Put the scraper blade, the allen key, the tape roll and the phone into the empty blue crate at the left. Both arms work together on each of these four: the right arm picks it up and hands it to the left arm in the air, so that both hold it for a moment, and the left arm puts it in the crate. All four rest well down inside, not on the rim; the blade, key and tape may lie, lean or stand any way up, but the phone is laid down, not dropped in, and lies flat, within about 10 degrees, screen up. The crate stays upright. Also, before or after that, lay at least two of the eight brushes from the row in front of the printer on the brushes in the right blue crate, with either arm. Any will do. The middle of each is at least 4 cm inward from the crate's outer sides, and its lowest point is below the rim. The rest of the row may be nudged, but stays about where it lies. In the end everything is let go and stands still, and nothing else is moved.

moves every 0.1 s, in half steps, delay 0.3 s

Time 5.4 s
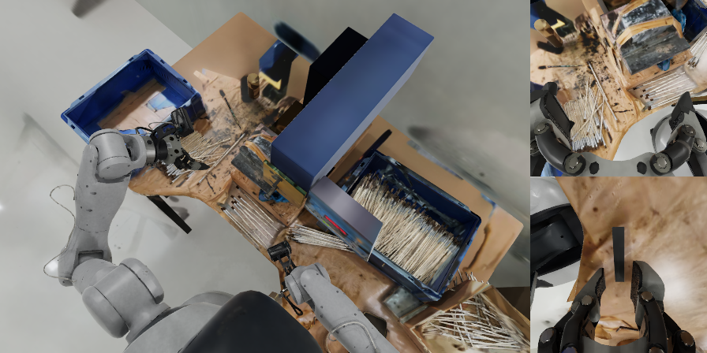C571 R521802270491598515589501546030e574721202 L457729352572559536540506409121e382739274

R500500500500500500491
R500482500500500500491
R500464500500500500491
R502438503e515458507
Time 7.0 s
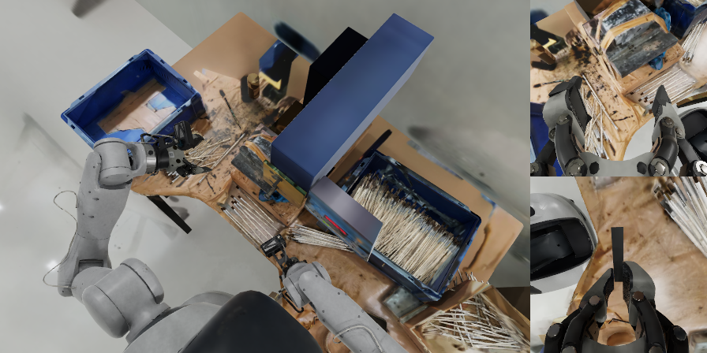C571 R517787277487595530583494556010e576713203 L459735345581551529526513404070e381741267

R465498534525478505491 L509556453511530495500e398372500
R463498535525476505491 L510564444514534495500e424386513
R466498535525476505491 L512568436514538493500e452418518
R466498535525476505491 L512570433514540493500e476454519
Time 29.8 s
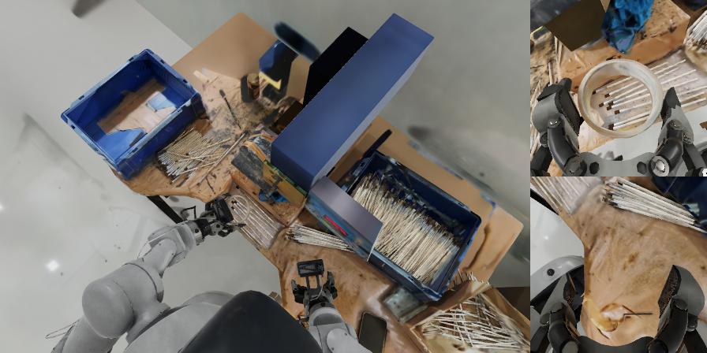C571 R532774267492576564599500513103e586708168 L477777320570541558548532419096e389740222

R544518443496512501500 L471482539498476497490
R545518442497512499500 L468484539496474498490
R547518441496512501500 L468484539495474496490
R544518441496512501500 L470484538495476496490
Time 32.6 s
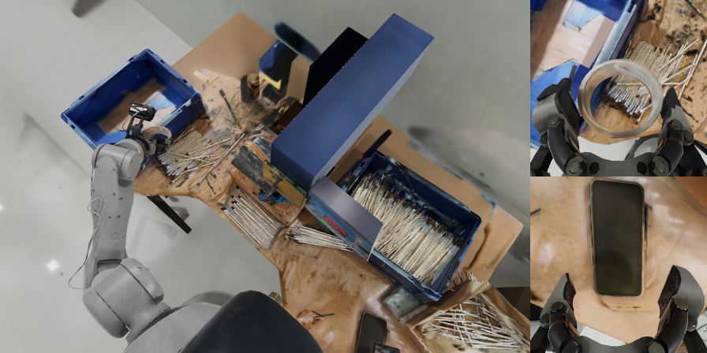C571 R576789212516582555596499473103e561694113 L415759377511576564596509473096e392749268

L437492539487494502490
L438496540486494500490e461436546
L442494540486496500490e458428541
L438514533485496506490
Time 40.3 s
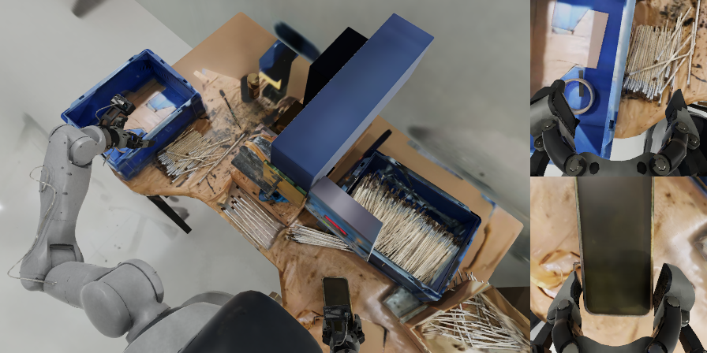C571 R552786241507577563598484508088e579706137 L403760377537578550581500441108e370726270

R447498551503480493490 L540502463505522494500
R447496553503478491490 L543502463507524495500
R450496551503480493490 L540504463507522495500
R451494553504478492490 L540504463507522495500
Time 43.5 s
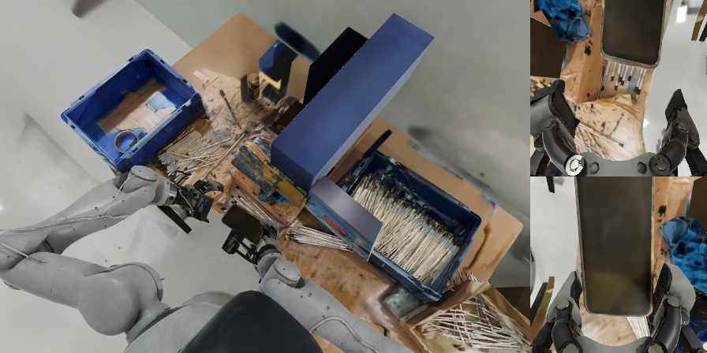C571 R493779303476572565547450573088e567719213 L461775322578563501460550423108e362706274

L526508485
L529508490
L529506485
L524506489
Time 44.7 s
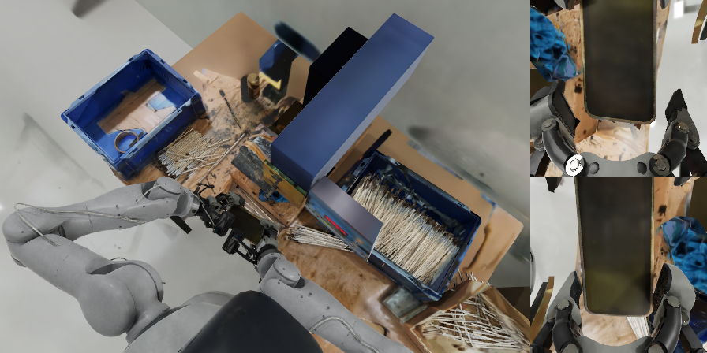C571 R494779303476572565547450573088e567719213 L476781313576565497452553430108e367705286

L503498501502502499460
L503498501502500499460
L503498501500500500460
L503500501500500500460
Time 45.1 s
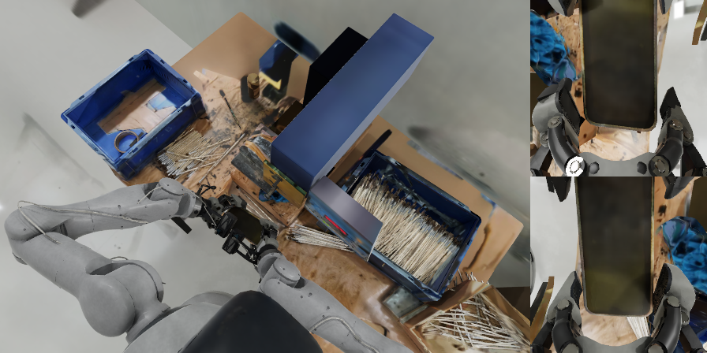C571 R494779303476572565547450573088e567719213 L477781313576564497452554431091e368705288

L503498501500500500460
L502498499
hold
hold
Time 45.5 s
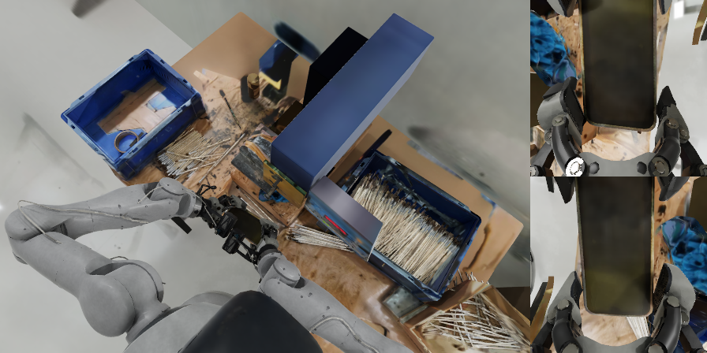C571 R494779303476572565547450572088e567719213 L477781313576564497452554431087e368705288

hold
R500498500500500500524
R500498500500500500524
R500500500500500500520
hold
R511486478497498499500 L478490518500498500490
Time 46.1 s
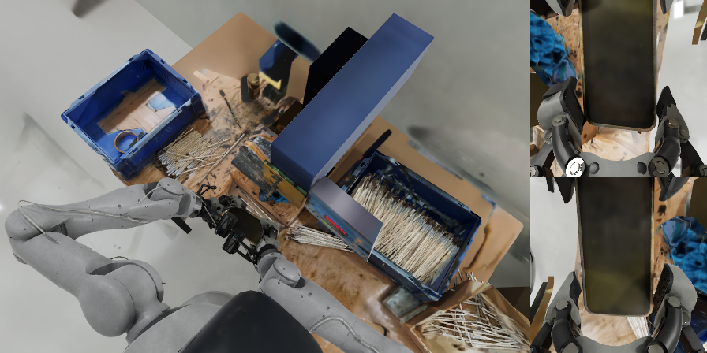C571 R494779303476572565547450572098e567719213 L477781313576565497452554431087e368705288

R523472455496496498500 L453482535500494500490
R527470462498496497500 L453486537500492500490
R538488460491492494460 L454492532497484502490
R548502450487490492460 L452492533493476505490
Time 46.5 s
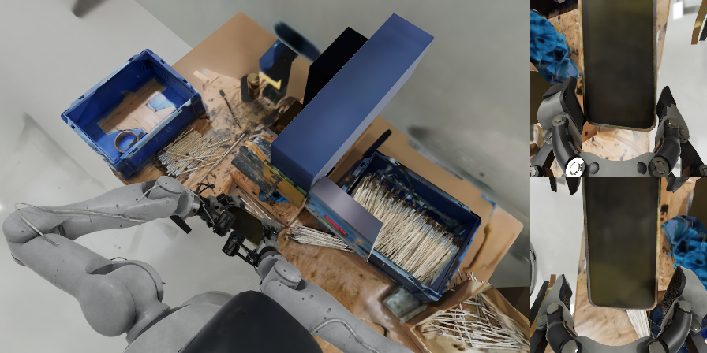C571 R494778300475573564546451574110e569718211 L475780314576564497452554430087e367705285

R554504451489490491460 L453492530493474505490
R554510448486488490460 L457490529495476503490
R556514447483488490460 L458492527495474503490
R554512451485490489470e522488461 L460492527495474503490
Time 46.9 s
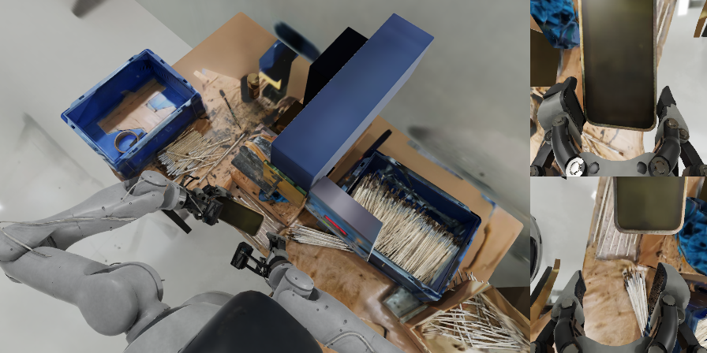C571 R501776291474578557539454580073e575713205 L465778321575566505460550423087e363706277

R554512451485488489485e519490460 L461492524495476503490e491490472
R553514449484488491495 L459492526495474503490e491486477
R553514454486488490500 L460496523493476505490
R554514451486488490500 L461496522493476505490
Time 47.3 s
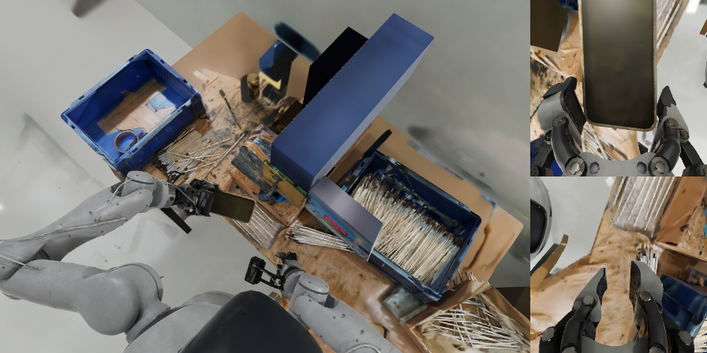C571 R511778280475586545526461588025e580709197 L457776327571569515474546415087e361707268

R554514448483488490500 L461494524493474505490
R553514449483488490500 L463494523495476503490
R552514452486488490500 L463494523495476503490
R553514449485488489500e510490469 L461494524495474503490e495488486
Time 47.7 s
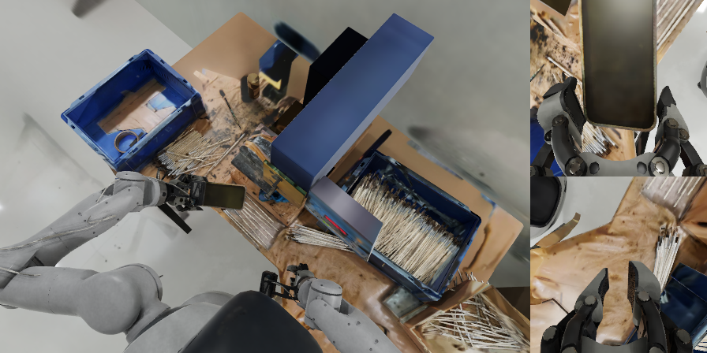C571 R519781271476591535516468593022e583706191 L450775331566571524487542410087e360705264

R553514449485488489500 L463494523495476503490e496488491
R551514450484488491500 L461494522493476505490
R553516449484488491500 L460494527492474503490
R552514452485488489500 L463494528494476502490
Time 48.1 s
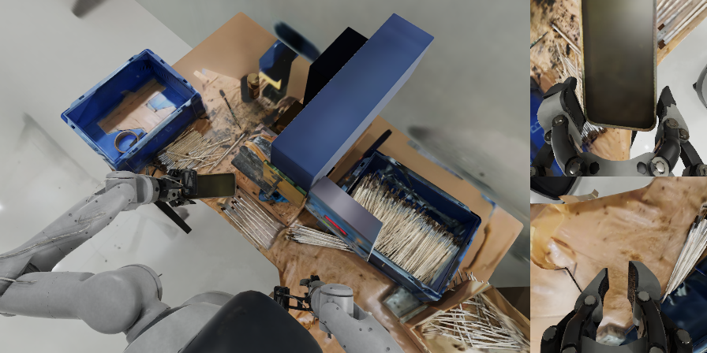C571 R531784259481596520502480598022e586702185 L442773336558575533505537407087e359705260

R554514451485488489500e505464489 L458494531497476502490
R555514450485488489500e503460491 L458492534495474503490
R558514450485488489500 L459492533494474502490
R532508473491494494500 L456490542496472501490
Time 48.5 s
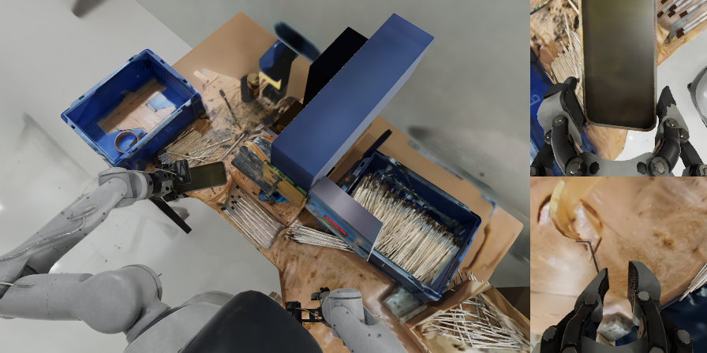C571 R539787250486599508492490599022e587700181 L436772341551577538519533407087e359704258

R512502492e498472508 L450490551494468499490
R504500499e497462517 L464490539497478499490
R508498502 L468488542499480498490
R506498501 L461488553497474495490e506518515
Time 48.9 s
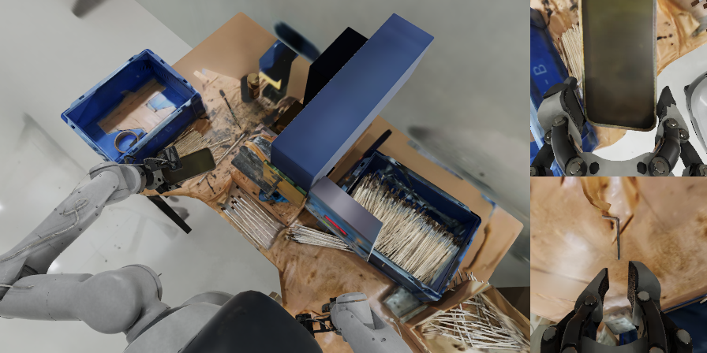C571 R547790241491600498484500599022e587695180 L426770349540580544539528413087e359704258

L461488553498476497490e506518515
Re494462519 L467486554500476493490
Re491454523 L467484562502476492490
R510498500 L464484564500476493490
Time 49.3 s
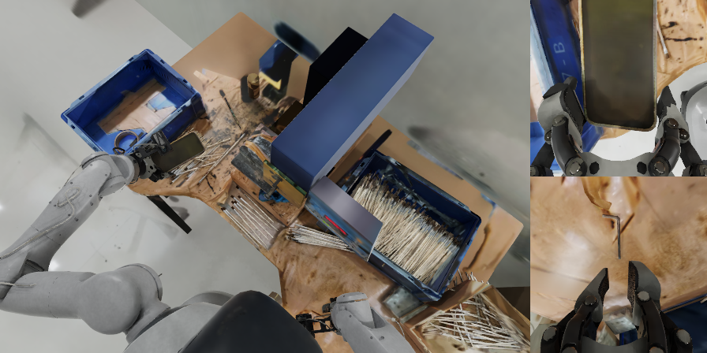C571 R548789241492600498484501599022e587690182 L419769358534581548554525420087e360706261

R506500501 L468484563500478490490
Re491472516 L468484566502478492490
Re489464520 L468486566502478492490
R510498500 L469486565500478490490
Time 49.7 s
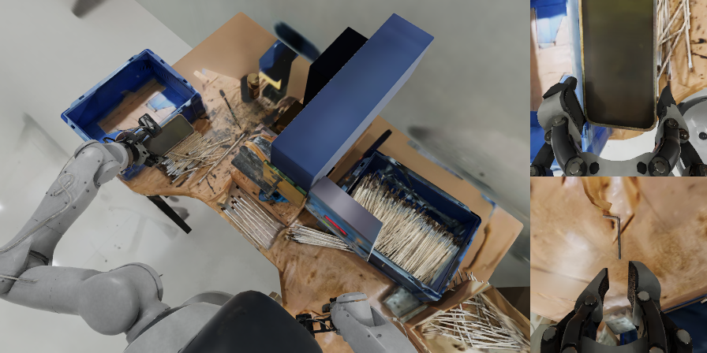C571 R548789241491600498484501599022e586685185 L413766370530579553569521430087e361708266

R506500501 L468486566500478490490
Re492476513 L468486563502478492490
Re488470518 L468494563502478492490
R507498500 L467500564500478490490
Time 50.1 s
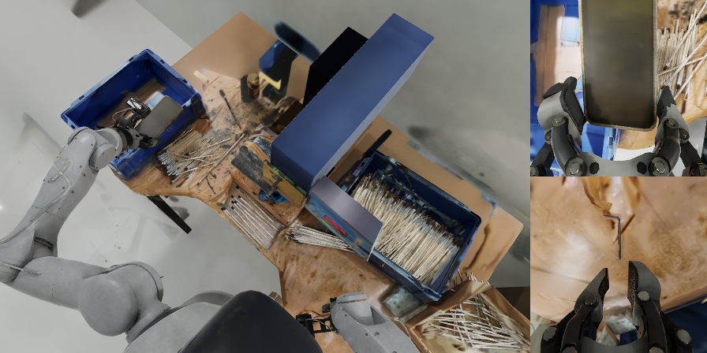C571 R548789241491600498484501599022e584681187 L406763383526577558580516442087e363708273

R506498501 L465502563500480490490
L466516560500480493490
Re490478514 L465532555497482495490
Re487472516 L468538549498484497490
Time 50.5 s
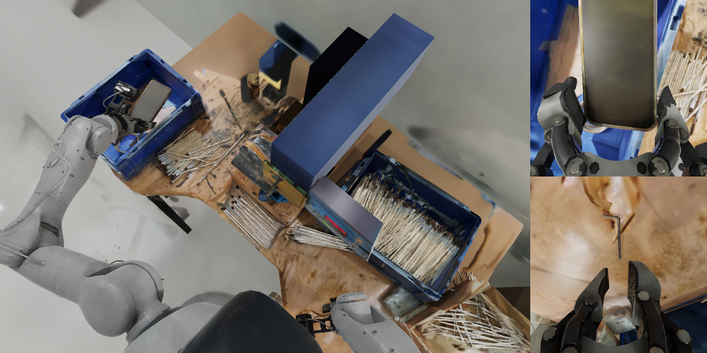C571 R548790241492600498484501599022e583677190 L400762396522576562589510456087e366707281

R506498501 L470546540497486499490e527500542
R503500501 L474558530496490501490e529502543
L478560525497492499490
Re491482511 L479560522497494502490
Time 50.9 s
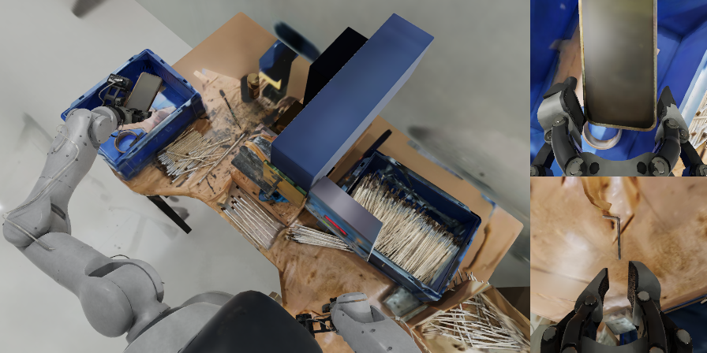C571 R548789241491600498484501599022e582674192 L393769406517576563594506467087e370705291

Re489480512 L481562518494496502490
R506498501 L486554515
R503500501 L492532513500496500490
L495528511
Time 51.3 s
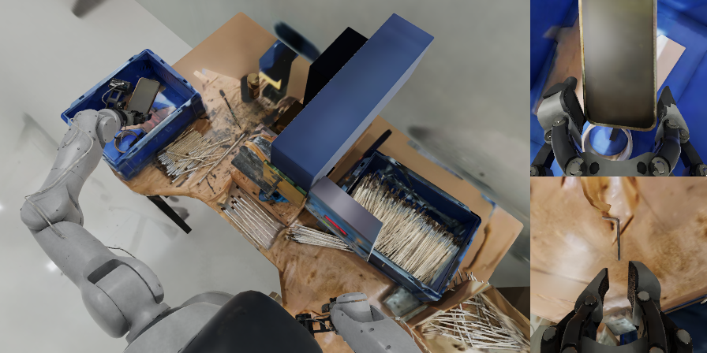C571 R547790241491600498484500599022e581673193 L389780410514578561596505472087e375707298

L494526512498498501490
Re491484508 L493528507
Re490482510 L496518508
R504498499 L495516506500498500490
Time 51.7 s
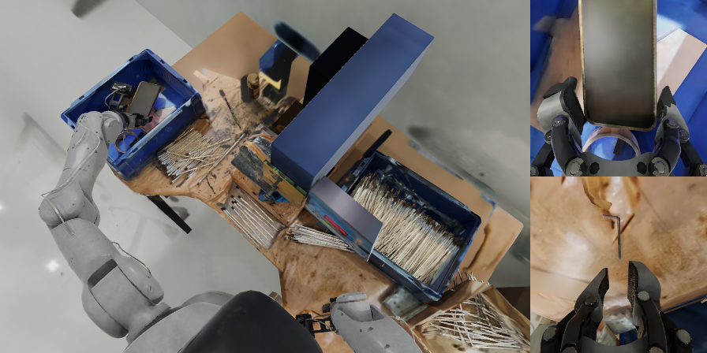C571 R548790241492600498484501599022e580672194 L387789413513579560596505473087e382713301

L495512506
L497508507
L496508505500498500490
L496510505
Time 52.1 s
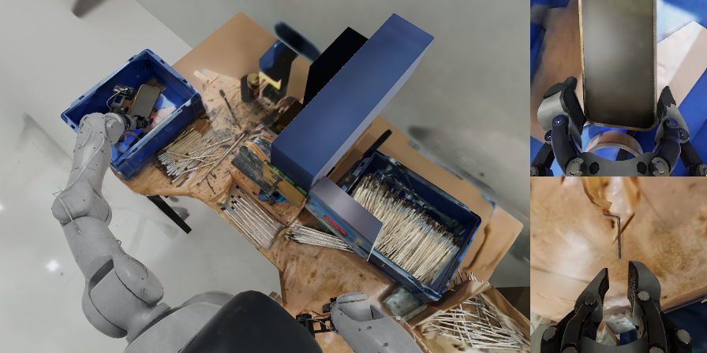C571 R548790241492600498484501599022e579670195 L386795413512580559596505474087e387718304

Re493488507 L498510504
Re491488508 L498506504
L497502502
hold
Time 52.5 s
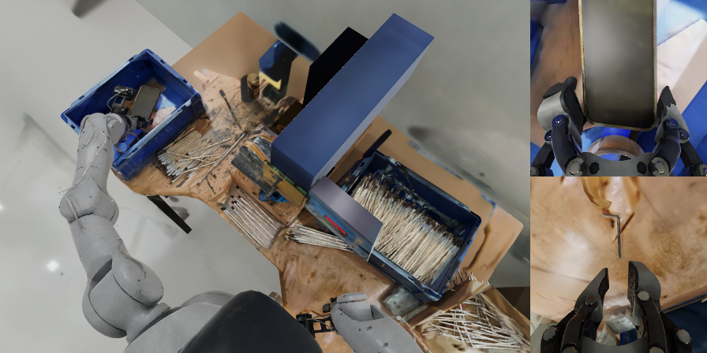C571 R548790241491600498484501599022e579669195 L386797414511580559597505475087e390719306

hold
hold
R500522500 L500498500500500500515
R498544501 L500498500500500500515
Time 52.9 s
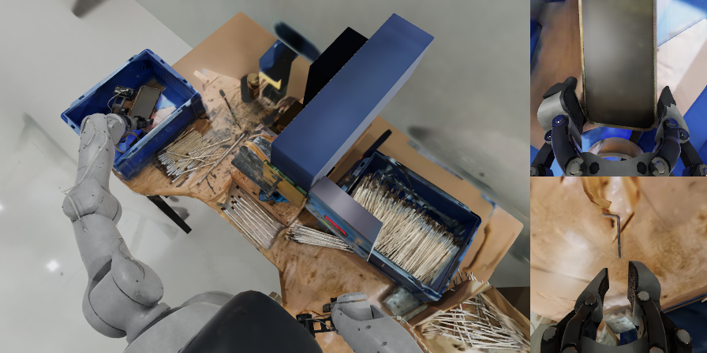C571 R548789241492600498484501599022e578668196 L385798414511580559597505475087e392719307

R498552497 L498500501500498500513
R498548497
R501534497 L499490496
R499522496 L499476491
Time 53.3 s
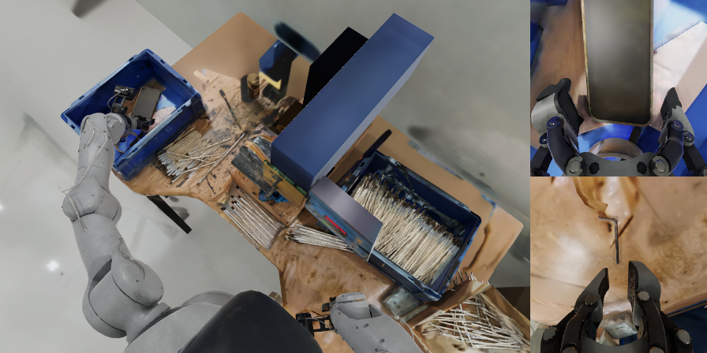C571 R548794241492600499484500599022e578671198 L385797415511580559597505475099e391719306

R499514498 L496464488
R500510500 L496458483
R503508501 L498452482
R502508499 L498448480
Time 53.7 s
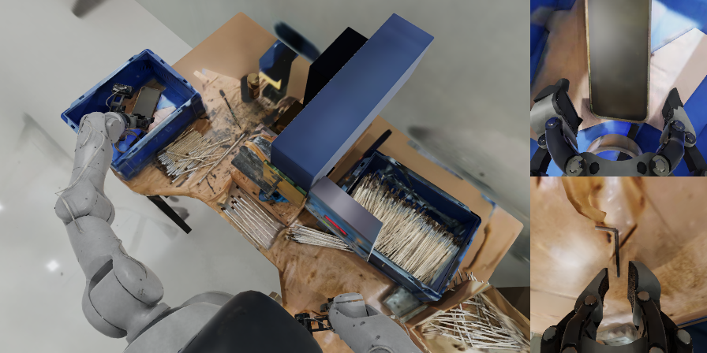C571 R548800241491600498484500599022e578676201 L386793414511579560597504476101e387717304

R499506498500502500478 L498446480
R500504500500502500478 L495448479
R500502500500500500490 L495450479
L496448481
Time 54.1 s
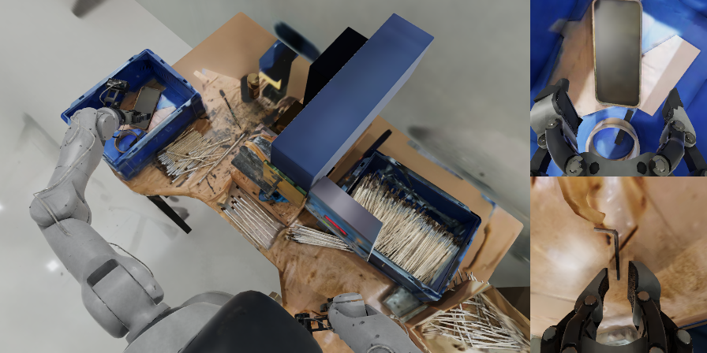C571 R548801241492600498484500599016e578677201 L386782412511579560597504477101e378708300

R500484500 L498444482
R500466500 L497442485
R500440500e505466468 L499444484
R501424502e504456461 L500444486
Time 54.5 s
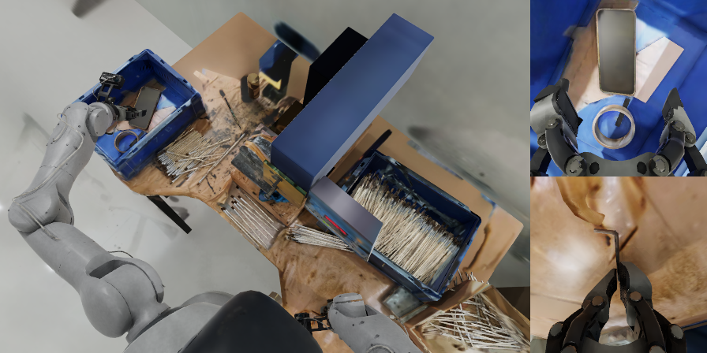C571 R548801241492600498485501599002e578676201 L386770409511580559597505475101e372701295

R502450506 L499468491
R503482505 L499490498
L497506495
L497506495
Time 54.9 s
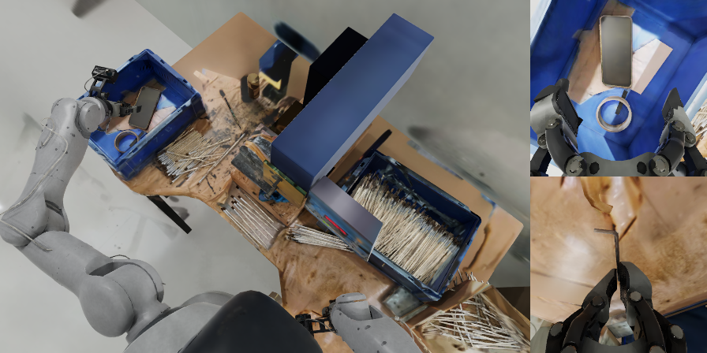C571 R548791241492600498485501599002e579671196 L386759406511580559597505476101e369702291

L498504497
L498504497
L498504497
L498504497
L498504497
L498504497
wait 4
R481498522506504505498 L520502476502512499460
R462496543512508514498 L541502454504524495460
R465498541511506512498 L535502459504520495462
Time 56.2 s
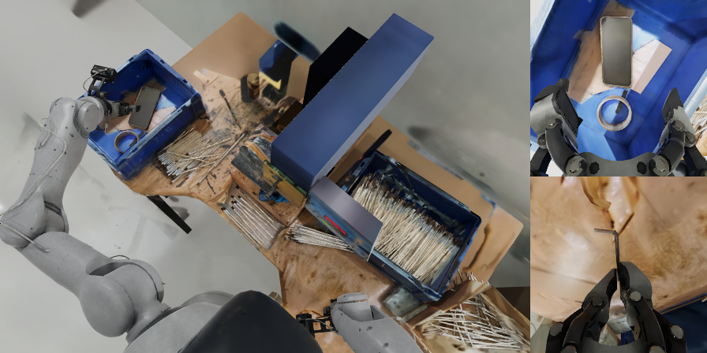C571 R548789241492600498485500599002e579669195 L385759406511580559597505476101e369703290

R465498541511506512498 L535500459505520497481
R455498551514508517498 L544500451505526497492
R456498549513508515498 L540500453504524495500
R457498547511508516498 L540500453505524494500
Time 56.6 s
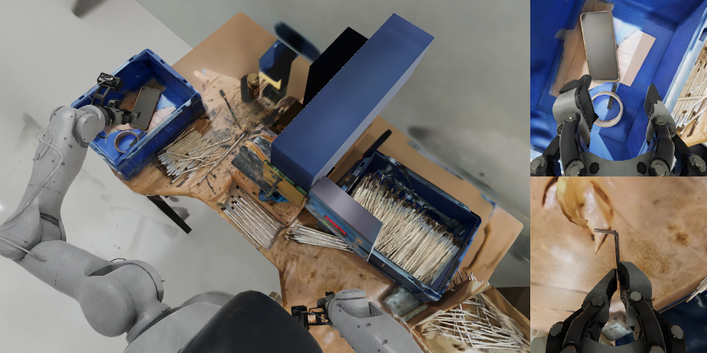C571 R542788248485599506489493599002e579671196 L392759398521578558593504462055e366706284

R451496553514508517498e508538504 L545500449507526495500
R458498548513508515498e508538504 L539502454505522497500
R455498548512508518498 L541500454505524494500
R454496553514510517498 L545500449505526494500
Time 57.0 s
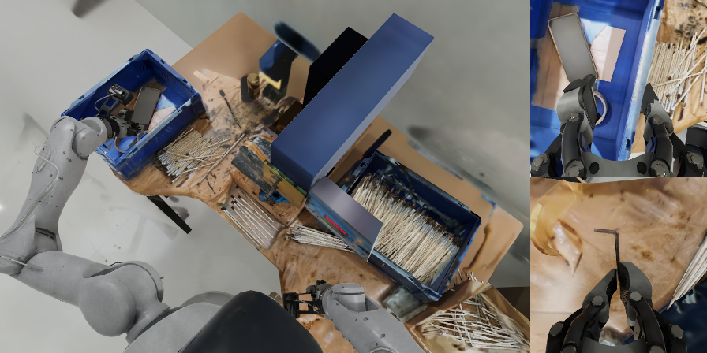C571 R534787257476596515495483598002e579674197 L400759389533576556585502448051e364709277

R457498547513508515498 L539500454505522497500
R454498546511508516498 L540500453507524495500
R451498553512508518498 L544500448505526494500
R455496548513506515498e498544511 L540502453504522495500
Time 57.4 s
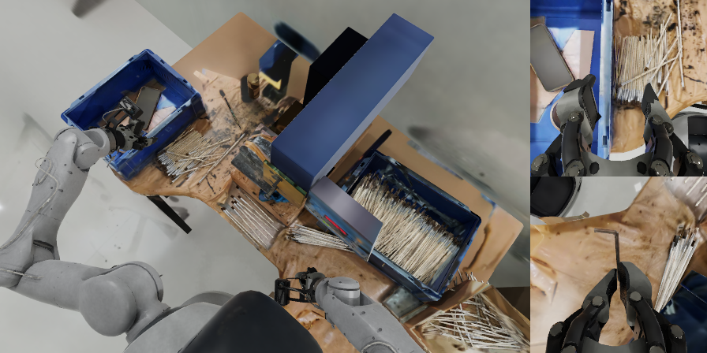C571 R525786269465590528504472596002e580682199 L409760377546572551573502431051e363711270

R457498547513508515498e500548510 L541502454504524495500e501514480
R451498553514510520498 L545504449505526494500
R455498548511508516498 L541502457507522493500
R454498546513508515498 L541502457507522493500
